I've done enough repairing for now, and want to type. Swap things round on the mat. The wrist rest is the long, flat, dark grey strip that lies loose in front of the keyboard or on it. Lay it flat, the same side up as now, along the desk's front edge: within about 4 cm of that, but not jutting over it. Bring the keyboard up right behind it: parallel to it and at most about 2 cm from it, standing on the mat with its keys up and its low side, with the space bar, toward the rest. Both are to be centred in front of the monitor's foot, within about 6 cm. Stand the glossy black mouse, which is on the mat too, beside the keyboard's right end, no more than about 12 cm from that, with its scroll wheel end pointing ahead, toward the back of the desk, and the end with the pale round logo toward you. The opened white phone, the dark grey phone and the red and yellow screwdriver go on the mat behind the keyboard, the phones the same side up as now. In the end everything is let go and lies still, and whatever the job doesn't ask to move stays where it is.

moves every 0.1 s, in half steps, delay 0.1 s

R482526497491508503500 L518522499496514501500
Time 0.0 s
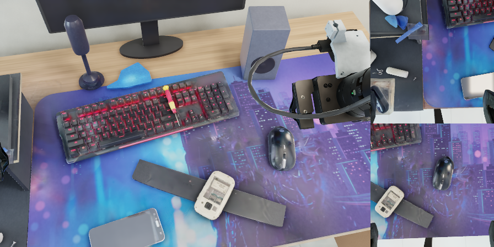C555 R556617335487589544598505519098 L420617305489591541598503519098

R466552494485516506500 L535542498491528503500
R441592490474534510500 L563572497489552506500
R429614488468548511500 L586586494490570509500
R422628483462560508494 L601598489491584507500
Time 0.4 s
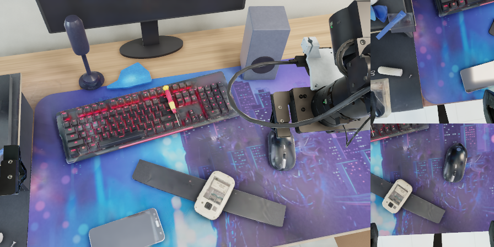C555 R548628333485593534599511513098 L425627305494593535600505503098

R423634485461568505494 L605604490491592505500
R421640486461572501493 L609606490496596499500
R421642486462574499500 L613608491499598496500
R423634487466572496500 L616606487503598492500
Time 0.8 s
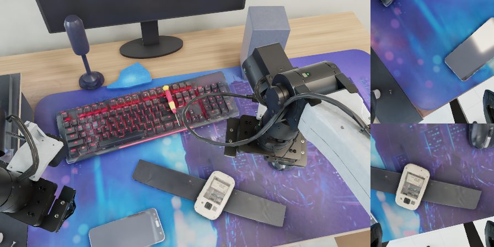C555 R532652329490599514598512485090 L439647304507596527590506458098

R427628487469568493500 L616606487504598490500
R445600489479552494500 L610602486504594487500
R461574491489536496500 L604598485505588485500
R479536494496522499500 L584574486507570485500
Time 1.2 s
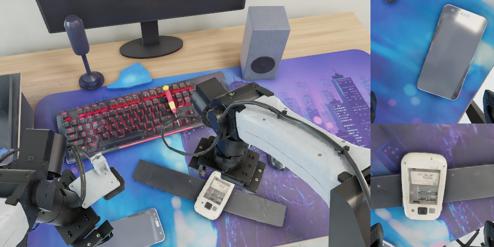C555 R520672326496600499590504457089 L454666305521595522560505420098

R488516498500512500500 L567552485506556487500
R494506499500506500500 L542522491504534489500
R496504499 L528506493502520490500
R496504499 L519498497501512492500
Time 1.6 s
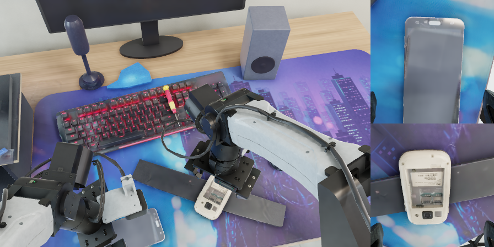C555 R519675325496600499587503451089 L462676305529594517538505408098

R496504499 L517496497501508492500
R496504499 L517498497501506492500
R498504500 L517498497501504492500
L513498498499504494500
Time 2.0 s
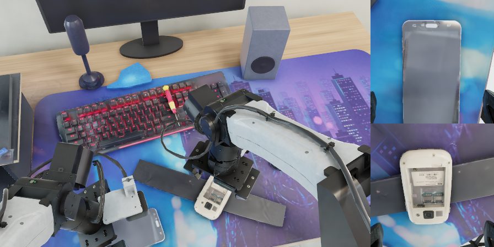C555 R518675325496600499587503451089 L462676305531593517536505407098

L508496499
L506496501
L502498500
L502498502
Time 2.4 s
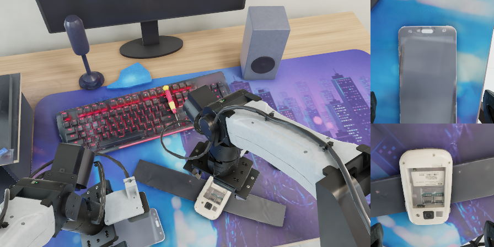C555 R518675325496600498587503451089 L464676305534593516535504406098

hold
hold
L500496502
L499496504
L499496504
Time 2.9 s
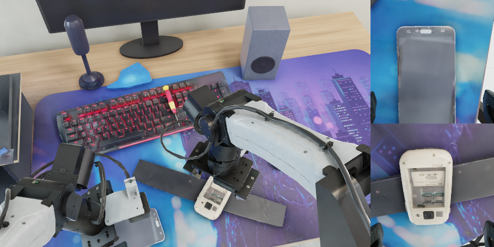C555 R518675325496600498587503451089 L464676304534593515534503406098

L499496504
L499496504
R497528508 L499524506
R495554515 L501550508
R499564506 L500566500500500502500
R505556497 L497572481493500503500
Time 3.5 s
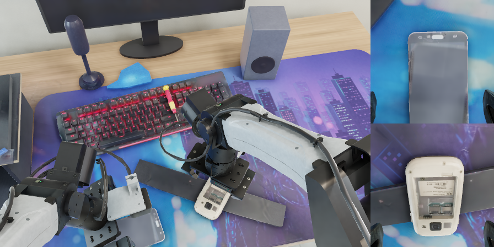C555 R517681327495600500587504451089 L465679308535592519534507406098

R504538499 L495560481493500503500
R504532501 L494550485493500503500
R502528502 L495546483493500503500
R502528500 L494544485
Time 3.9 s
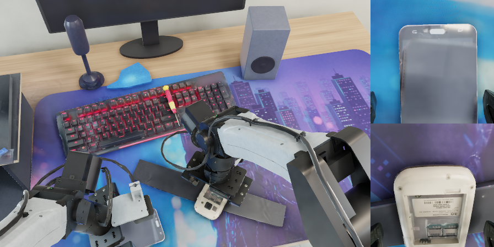C555 R517688327496600499587503451089 L465686308535592519534506406098

R502518500 L495536481495500503500
R504510499 L495526481495500503500
R507510497 L495518481
R507510497 L493516485
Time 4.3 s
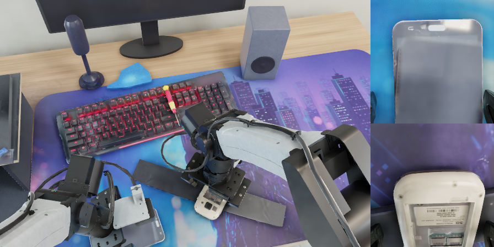C555 R517690327495600499587504451089 L465689308535592518534506406098

R507510497 L493516485
R507510497 L493516485
R507510497 L494512487
R507510497 L493510491
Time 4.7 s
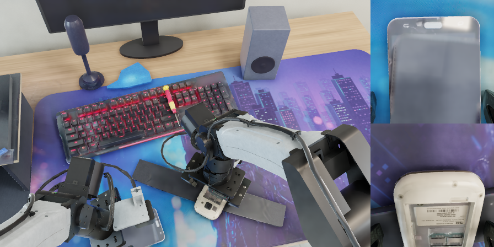C555 R517690327495600500587504451089 L465690307534592517534505406098

R507510497 L493510491
R507510497 L493510491
R507510497 L493510491
R507510497 L493510491
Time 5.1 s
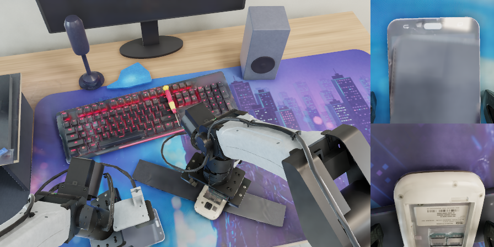C555 R517690327495600500587504451089 L465690307535592518534506406098

R507510497 L493510491
R507510497 L493510491
R507510497 L493510491
R507510497 L493510491
R507510497 L493510491
R507504497 L493502491
R507496497 L493496491
R507496497498500498494 L493496493495498503494
R505498497498500498494 L495496495497500504494
R504498499500500498488 L496494499500500502488
R506498499500500498488 L496494501500500502488
R506498499498500498488 L496494501500498502488
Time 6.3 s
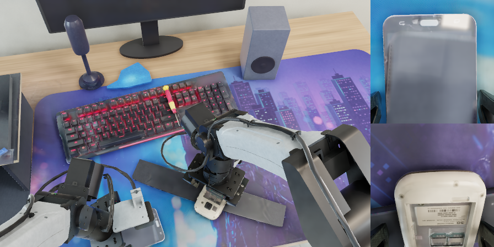C555 R517690327495600500587504451076 L465690306534592517533505406086

R507498497498500498488 L498494502500498502488
R506496501500500498488 L497494504502498500488
R506496501500500498488 L497494504502500500488
R498468512504500501488 L502468514506498499494
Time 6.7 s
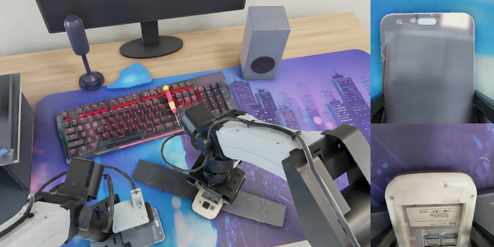C555 R517690327495600499587504451062 L465690306534593516533504406077

R492438523510500504494 L507440528511500496494
R506394548513496504494 L490416533511484498494
R519352576519494509494 L475398538510468500504
R562372610523488510504 L454416531504440503500
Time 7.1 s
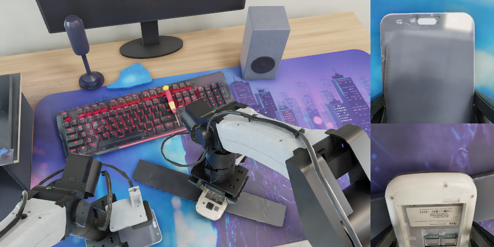C555 R519683326498600493587498451062 L463684304531594513536502407077

R595412632525480508500 L438442530499416506500
R619454632518472503500 L427466522497400508500
R626476629513466498500 L422476519497392508500
R626486627509462497500 L416480514501388506500
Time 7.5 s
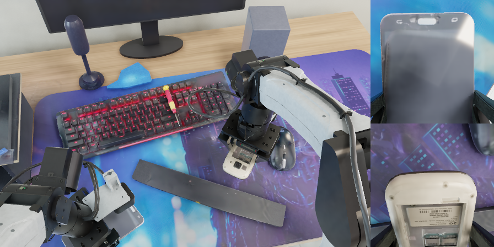C555 R536672345495600501588505453062 L454676304519596521568503426077

R626484627511460498500 L414490506501386504500
R628480631513460498500 L409498499506386503500
R630478632513462496500 L405500498510386502500
R625496625513462496500 L409502501518386499500
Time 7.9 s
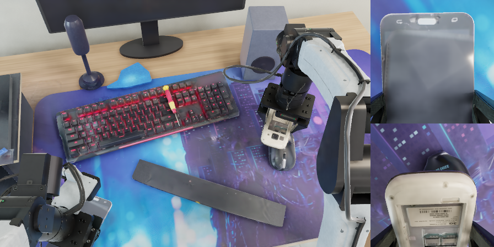C555 R558672364495600500593504464062 L443675302501597526596506473077

R621512620513462496500 L416506504523386498500
R592544591504470499500 L425520501521404497500
R567568570498478500500 L429534500519422497500
R533566542496486501500 L447540499513450498500
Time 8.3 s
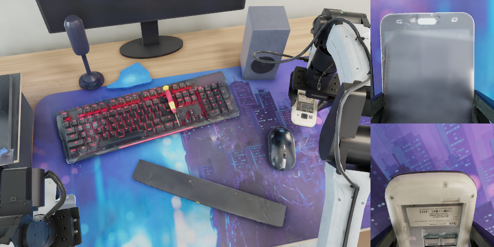C555 R577679381496600499597504476062 L433679301486594531597506524077

R517552531500490500500 L468542499506472499500
R508528522506494501500 L484540501504486499500
R510514524510496500500 L489540502502492500500
R509504520510498500500 L491524503502494500500
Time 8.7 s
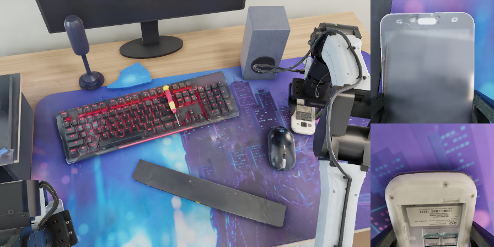C555 R579691383495600494598504481062 L429686300482593532593505538077

R507504507 L493512503
R507498507 L493500507504494501500
R507498507 L492498509506494501500
R507498507 L492498509504496501500
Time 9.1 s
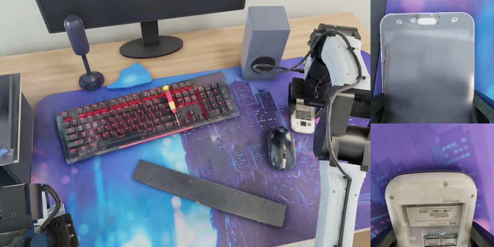C555 R579691384495600495598504481062 L429688300482593531592505538077

R507498507 L493500507504496501500
R507496507 L493500505
R505494507 L495500503
R505494507
